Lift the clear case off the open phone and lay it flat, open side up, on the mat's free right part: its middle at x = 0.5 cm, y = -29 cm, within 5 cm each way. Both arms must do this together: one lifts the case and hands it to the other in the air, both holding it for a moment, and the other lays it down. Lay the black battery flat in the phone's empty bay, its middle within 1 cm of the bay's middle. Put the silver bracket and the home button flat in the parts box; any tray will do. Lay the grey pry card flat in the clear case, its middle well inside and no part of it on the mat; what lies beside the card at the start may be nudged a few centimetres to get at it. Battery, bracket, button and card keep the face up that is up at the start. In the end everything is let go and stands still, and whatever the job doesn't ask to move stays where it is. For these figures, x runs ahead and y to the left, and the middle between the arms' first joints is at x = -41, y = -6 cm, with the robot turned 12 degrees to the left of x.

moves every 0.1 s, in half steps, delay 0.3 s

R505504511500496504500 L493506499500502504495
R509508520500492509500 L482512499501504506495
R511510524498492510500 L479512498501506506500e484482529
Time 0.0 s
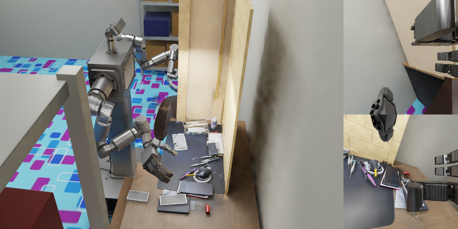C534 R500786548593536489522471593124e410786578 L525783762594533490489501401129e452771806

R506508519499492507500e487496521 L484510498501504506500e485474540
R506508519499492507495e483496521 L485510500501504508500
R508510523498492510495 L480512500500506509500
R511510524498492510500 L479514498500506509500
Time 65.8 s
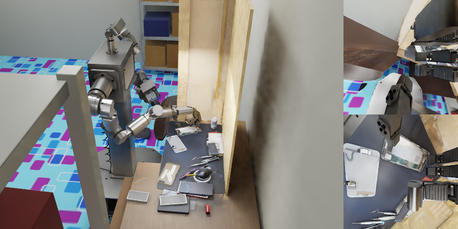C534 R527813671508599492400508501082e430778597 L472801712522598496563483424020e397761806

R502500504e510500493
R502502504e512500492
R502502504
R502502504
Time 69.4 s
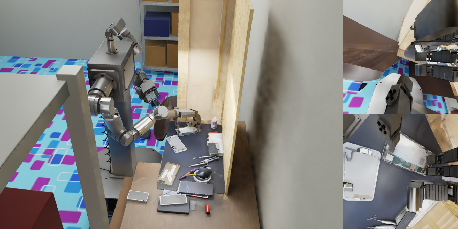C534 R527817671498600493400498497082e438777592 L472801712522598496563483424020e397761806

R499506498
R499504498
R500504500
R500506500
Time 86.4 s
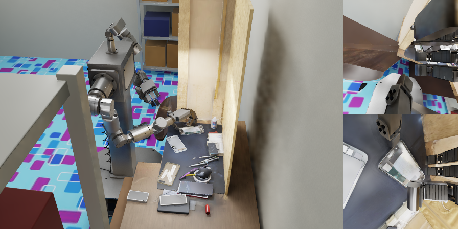C534 R524821679519598508406520472082e431779593 L472801712522598496563483424021e397761806

R510500502
R510498502
R510498502
R508498503
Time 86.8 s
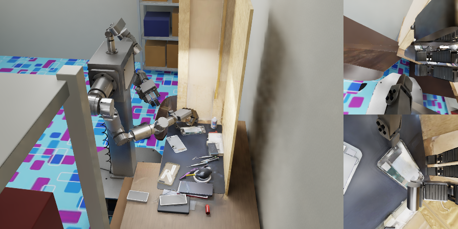C534 R527820679519598509406521473083e432777595 L472801712522598496563483424021e397761806

R507500501
R504500500
R505498502
R505498502
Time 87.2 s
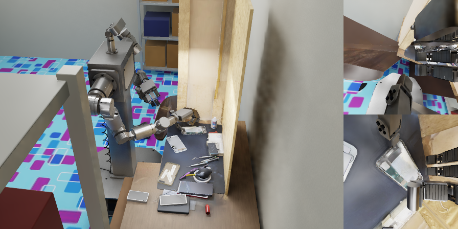C534 R528820680519598509406521473083e434776596 L472801712522598496563483424021e397761806

R504500500
R504500500
R507500501
R507498501
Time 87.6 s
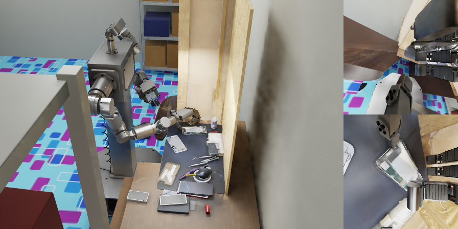C534 R529820680519598509406521473083e434775597 L472801712522598496563483424021e397761806

R504498500e510498493
R504500500
R505500502
R505500502
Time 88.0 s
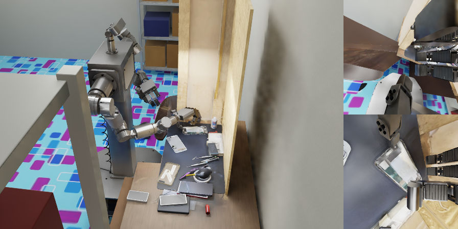C534 R531820681519598508406521473083e435774598 L472801712522598496563483424021e397761806

R504500500
R504500500
hold
hold
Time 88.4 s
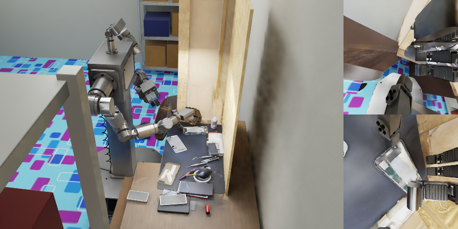C534 R531820681519598509406521473083e437774598 L472801712522598496563483424021e397761806

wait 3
R490484493
R481470487
R480480480
R483490477
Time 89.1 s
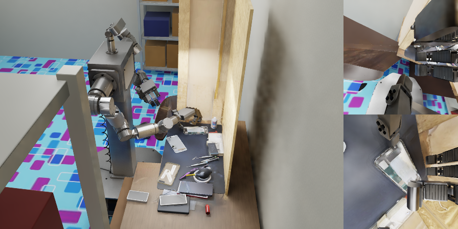C534 R532820680519598508406521473083e437774597 L472801712522598496563483424021e397761806

R484490479
R485490481
R483490481500498500500
R483490481
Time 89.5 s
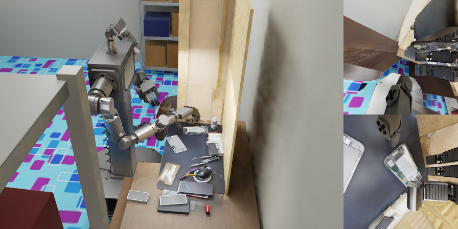C534 R528815676519598508406521473083e437779586 L472801712522598496563483424021e397761806

R486492482
R487496482501500497490
R487500480501500497490
R480502480502498499505
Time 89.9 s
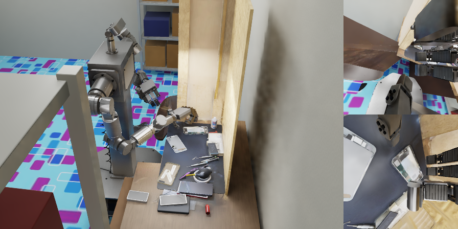C534 R524813672519598508406521472083e437781578 L472801712522598496563483424021e397761806

R483502477
R483502477501498497500
R484500479
R484500479
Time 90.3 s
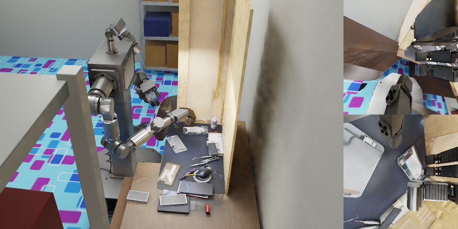C534 R521813668521597509407523472071e434782572 L472801712522598496563483424021e397761806

R485500481
R485502481501498497493
R484502479501498497493
R484504479501498497505
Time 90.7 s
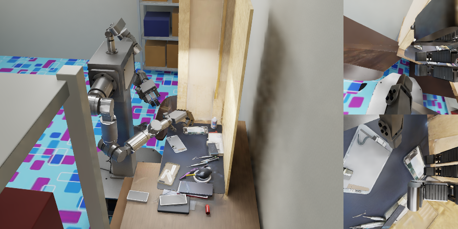C534 R518813663522597509407524471071e431784567 L472801712522598496563483424021e397761806

R483504477
R483502477
R484502479501498497500
R484504479
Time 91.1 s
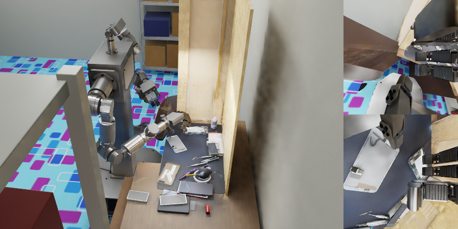C534 R514813659524597510408526470063e426785563 L472801712522598496563483424021e397761806

R488504483
R488502483502500499496
R487504482
R487506482499498498500
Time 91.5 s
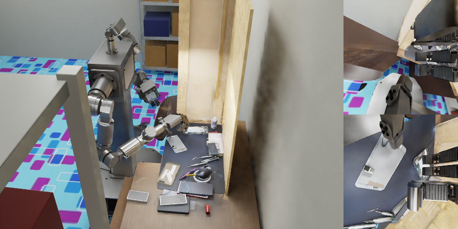C534 R511814654525596511409527469063e422785559 L472801712522598496563483424021e397761806

R488504483
R492504486
R492504488
R492502488
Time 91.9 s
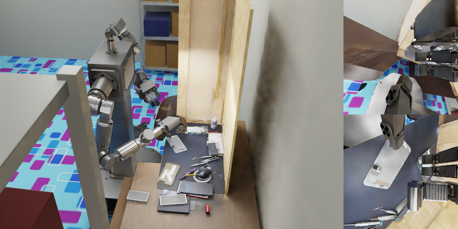C534 R508815650526596511409528469059e418785557 L472801712522598496563483424021e397761806

R492502488502500499500
R493502490e481500502
R492504493
R495502494499498498500
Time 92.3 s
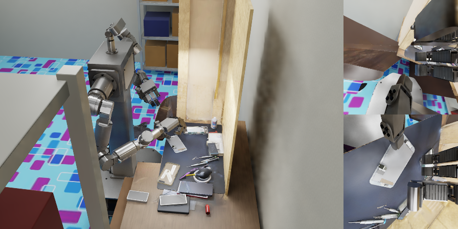C534 R507815647527596511410529469059e415785555 L472801712522598496563483424021e397761806

R498502495
R498504495
R496504495
R498502495
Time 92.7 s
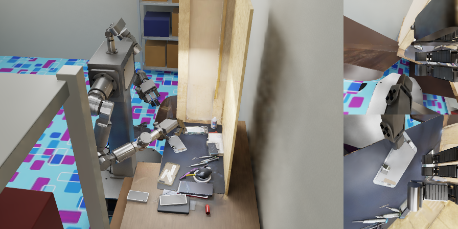C534 R506816646527595512410530468059e412785555 L472801712522598496563483424021e397761806

R498502496
R498504496
R498502496
R498502496
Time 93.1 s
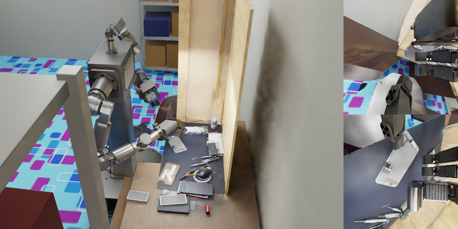C534 R505817645527595512410530468059e411785555 L472801712522598496563483424021e397761806

R498502496
R498502496
R498502496
R497502497
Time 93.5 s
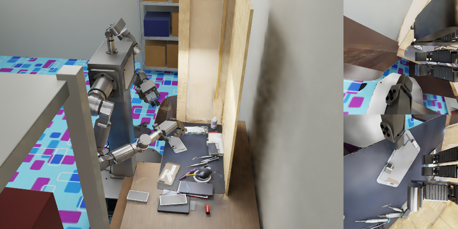C534 R505817644527595512410530468059e411785554 L472801712522598496563483424021e397761806

R497502497
R499502498
R499502498
R499502498
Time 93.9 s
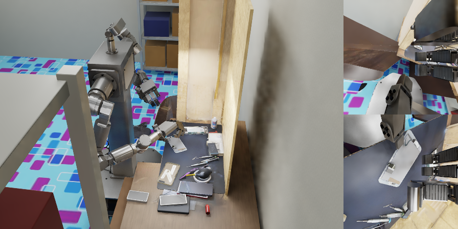C534 R504818643527595512410530468059e410785554 L472801712522598496563483424021e397761806

hold
hold
hold
hold
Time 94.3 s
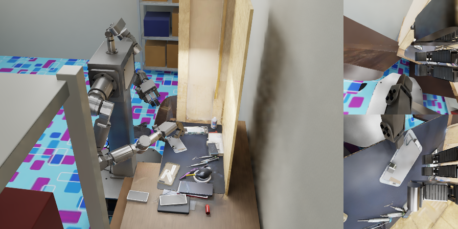C534 R504818642528595512410530468059e409785554 L472801712522598496563483424021e397761806

R500502500
R499504498
R497504499
R498506501
R500504500
R499504498
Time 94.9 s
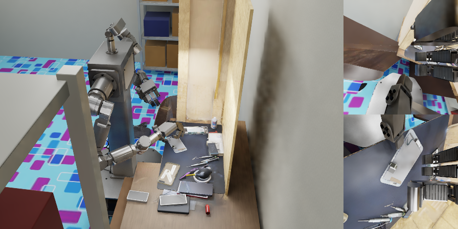C534 R504818642528595512410530468059e409785554 L472801712522598496563483424021e397761806

R499506498
R498504501
R500504500
R500506500
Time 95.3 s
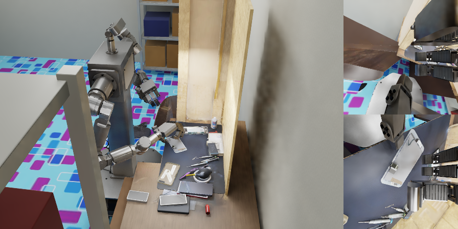C534 R504819642528595512410530468059e408785555 L472801712522598496563483424021e397761806

R500506500
hold
hold
R500504500
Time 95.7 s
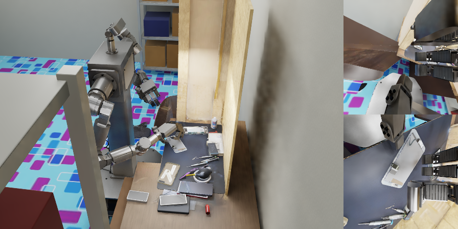C534 R504820642528595512410530468059e408785556 L472801712522598496563483424021e397761806

R500506500
R500504500
R500504500
R500506500
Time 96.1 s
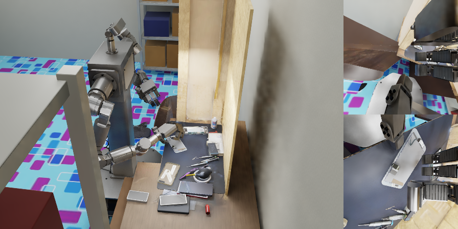C534 R504821642528595512410530468059e407786557 L472801712522598496563483424021e397761806

hold
R500502500
R500504500
R500500500
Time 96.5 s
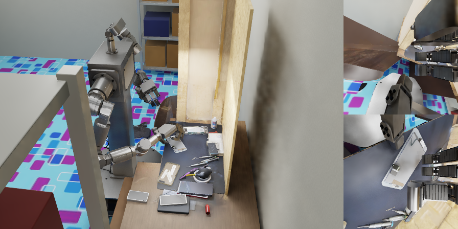C534 R504822642528595512410530468059e407786558 L472801712522598496563483424021e397761806

hold
hold
hold
hold
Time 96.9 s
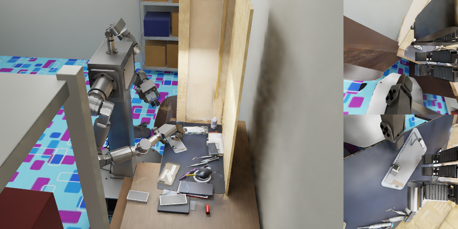C534 R504822642527595512410530468058e407786558 L472801712522598496563483424021e397761806

R503500501
R503498501
R502498499
R504500500
R503500503500502500500
R503498503
R503500503502502499500
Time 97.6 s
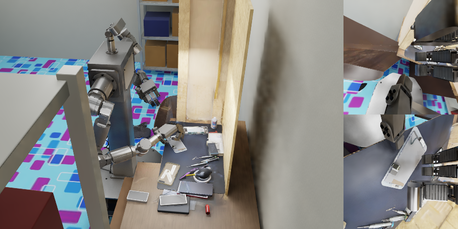C534 R505822642527595512410530468058e407786558 L472801712522598496563483424021e397761806

R503500503500504500500
R502498504
R503500503
R503500503
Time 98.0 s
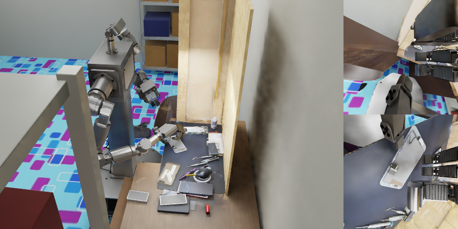C534 R505822642528595512410530470058e407786560 L472801712522598496563483424021e397761806

R503500503500502500500
R503500503
R503498503502504499500
R503500503
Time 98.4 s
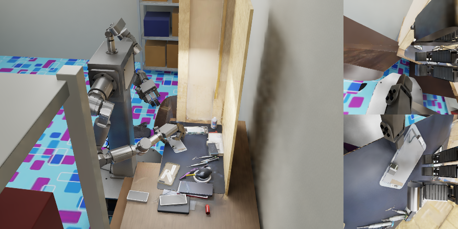C534 R506822643528595511409530471058e407786561 L472801712522598496563483424021e397761806

R502500504
R502500504
R503500503500502500500
R503500503
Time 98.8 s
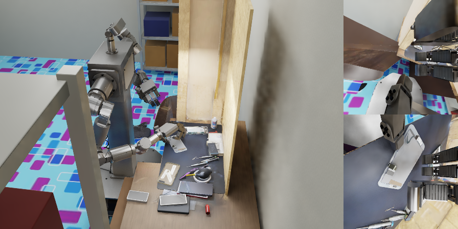C534 R506822644529595511409531472058e406786563 L472801712522598496563483424021e397761806

R504500505500502500500
R503502503500504500500
R503500503
R502500504
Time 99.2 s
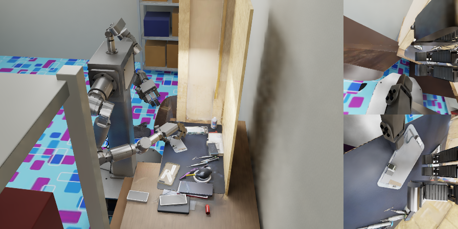C534 R507821645529595511409531473058e406786565 L472801712522598496563483424021e397761806

R502502504498502501500
R500500500500500500500
R500500500
hold
